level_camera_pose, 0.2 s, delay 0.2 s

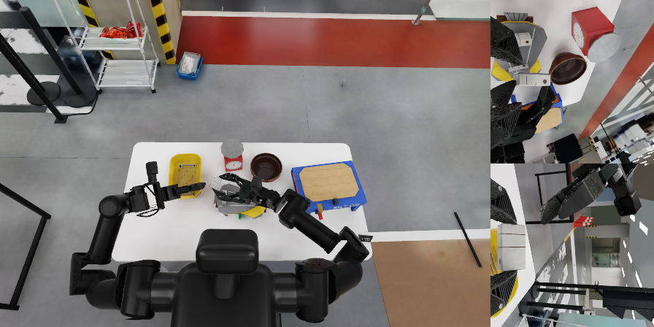R -98 1121 539, -92 14 35, 36 -1 93, 58. L -152 1083 511, 77 46 45, 59 -77 -24, 50. Camera 1374, 2 87 49, 100 -2 0
R475780385408514535536499593058 L462771378577546545559423476050

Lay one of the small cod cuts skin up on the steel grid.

R474778384408508538538499593042
